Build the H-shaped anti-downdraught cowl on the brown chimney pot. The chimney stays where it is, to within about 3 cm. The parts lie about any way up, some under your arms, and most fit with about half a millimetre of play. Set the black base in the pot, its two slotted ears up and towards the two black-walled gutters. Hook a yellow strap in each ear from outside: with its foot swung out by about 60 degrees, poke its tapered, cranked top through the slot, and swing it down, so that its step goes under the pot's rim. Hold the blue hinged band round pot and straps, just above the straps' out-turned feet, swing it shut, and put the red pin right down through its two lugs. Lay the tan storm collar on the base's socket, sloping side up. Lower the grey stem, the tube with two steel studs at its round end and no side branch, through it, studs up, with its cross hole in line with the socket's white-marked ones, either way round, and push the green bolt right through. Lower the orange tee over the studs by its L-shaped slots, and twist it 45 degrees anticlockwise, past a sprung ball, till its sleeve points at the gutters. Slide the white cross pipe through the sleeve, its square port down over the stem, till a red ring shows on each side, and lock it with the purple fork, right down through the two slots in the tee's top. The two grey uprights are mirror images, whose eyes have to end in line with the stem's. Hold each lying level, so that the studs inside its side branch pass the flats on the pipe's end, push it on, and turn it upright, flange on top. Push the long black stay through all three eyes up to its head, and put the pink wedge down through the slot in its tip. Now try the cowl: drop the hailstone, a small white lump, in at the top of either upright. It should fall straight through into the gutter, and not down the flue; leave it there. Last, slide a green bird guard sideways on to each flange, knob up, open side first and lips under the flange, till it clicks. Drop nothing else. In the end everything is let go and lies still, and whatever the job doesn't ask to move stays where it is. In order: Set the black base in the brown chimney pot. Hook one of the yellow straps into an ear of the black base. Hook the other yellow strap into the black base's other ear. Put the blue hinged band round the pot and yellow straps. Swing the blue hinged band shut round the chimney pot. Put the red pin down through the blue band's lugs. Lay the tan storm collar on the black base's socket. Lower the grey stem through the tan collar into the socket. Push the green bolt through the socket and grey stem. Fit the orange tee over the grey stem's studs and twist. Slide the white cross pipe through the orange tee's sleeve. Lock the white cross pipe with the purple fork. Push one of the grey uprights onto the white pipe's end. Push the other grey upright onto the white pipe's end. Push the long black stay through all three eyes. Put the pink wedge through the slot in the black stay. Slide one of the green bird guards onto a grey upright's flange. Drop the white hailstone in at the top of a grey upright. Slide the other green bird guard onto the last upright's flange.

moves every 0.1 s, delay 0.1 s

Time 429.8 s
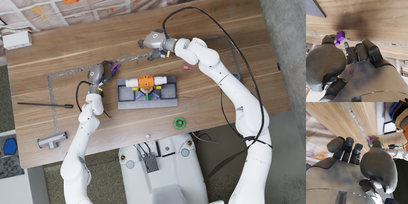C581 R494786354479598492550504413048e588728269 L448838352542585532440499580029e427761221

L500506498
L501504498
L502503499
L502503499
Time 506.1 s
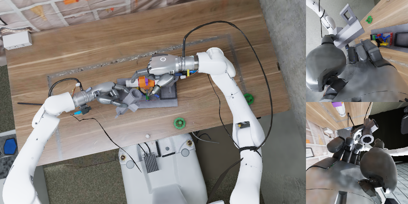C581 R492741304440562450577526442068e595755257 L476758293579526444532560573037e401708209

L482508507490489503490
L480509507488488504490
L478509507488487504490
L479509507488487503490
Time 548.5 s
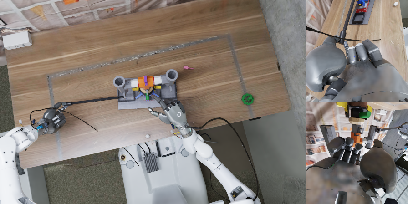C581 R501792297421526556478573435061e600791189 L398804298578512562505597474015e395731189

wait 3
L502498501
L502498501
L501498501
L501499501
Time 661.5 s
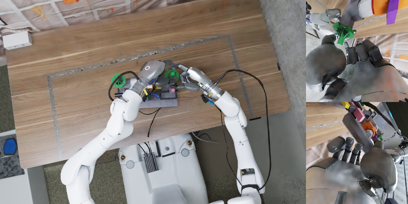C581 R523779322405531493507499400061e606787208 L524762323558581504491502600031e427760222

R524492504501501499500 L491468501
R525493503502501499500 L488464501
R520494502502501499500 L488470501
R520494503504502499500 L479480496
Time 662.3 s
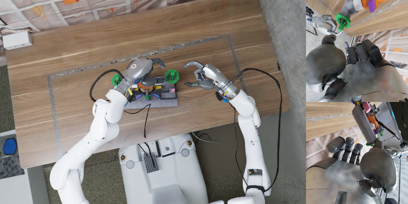C581 R539772323406534498505508400061e611784208 L510746319558581504491502600031e419754219

R523492505507502499500 L462498488e474493473
R520493504506502499500 L461497489
R516494504505501499500 L463497489
R514493503505501499500 L463498488
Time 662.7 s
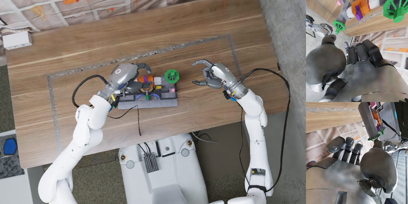C581 R547769325406535503503517401061e613783208 L497744314559581504491502600031e410752209

R509495503503501499500 L462497488
R504498502 L462497488
L461497489
L474500495e490492481
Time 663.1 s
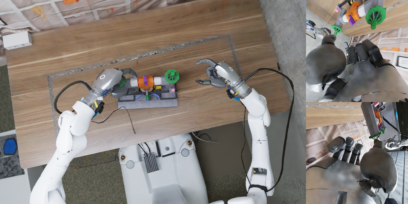C581 R550768325407536505502520402061e614782209 L483743308559581503492502600031e404750199

L474500495e490491481
L470499490
L461499489
L460498489
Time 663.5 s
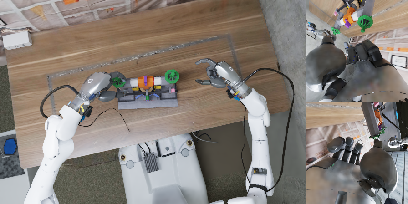C581 R550768325407536505502520402061e614782209 L473742304559581504492502600031e400747191

L460498489
L461498489
L462499489
L466499491
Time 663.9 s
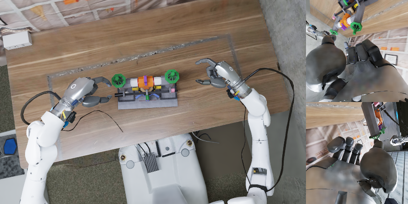C581 R550768325407536505502520402061e614782209 L459741299559581504492501600031e398744182

L472499493
L477499494
L483500495
L486500496
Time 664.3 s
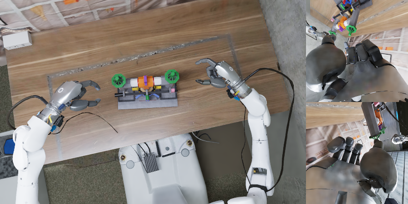C581 R550768325407536505502520402061e614782209 L449740296559581504491501600031e397743177

L488500497
L489500497
L491501498e502507499
L491501498e502508500
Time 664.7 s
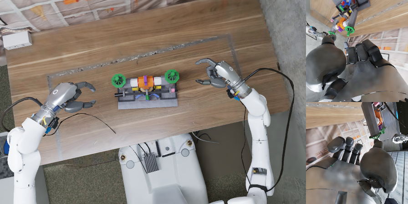C581 R550768325407536505502520402061e614782209 L445740295558581504491501600031e397743176

L492500498
L491499498
L494501499
L497501500
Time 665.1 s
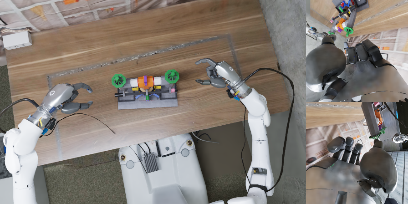C581 R550768325407536505502520402061e614782209 L442740294558581504491501600031e397745176

hold
hold
hold
hold
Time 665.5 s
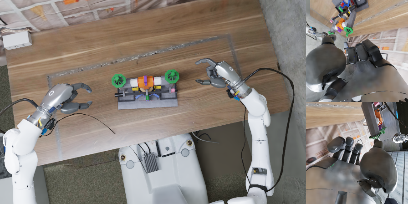C581 R550768325407536505502520402061e614782209 L442740294558581504491501600031e397745176

hold
hold
hold
hold
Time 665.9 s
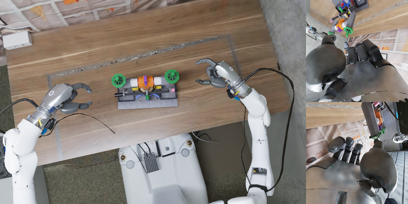C581 R550768325407536505502520402061e614782209 L442740294558581504491501600032e397745176

hold
hold
hold
hold
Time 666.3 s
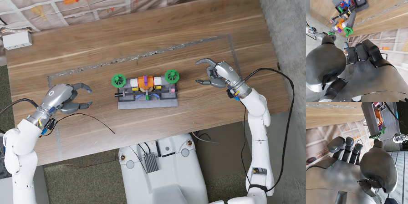C581 R550768325407536505502520402061e614782209 L442740294558581504491501600032e397745176

done
